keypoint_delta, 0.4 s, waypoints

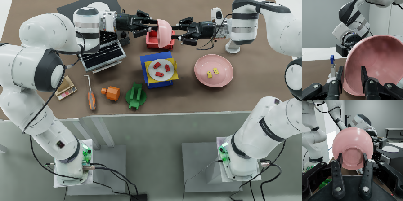R 86 872 723, -99 -1 -10, -10 -1 100, 46. L 12 871 764, 99 0 -11, -11 1 -99, 30. Camera 1165, -1 91 42, 100 1 0

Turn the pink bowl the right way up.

R500500500496500540504500460 L513505509501495503500497503
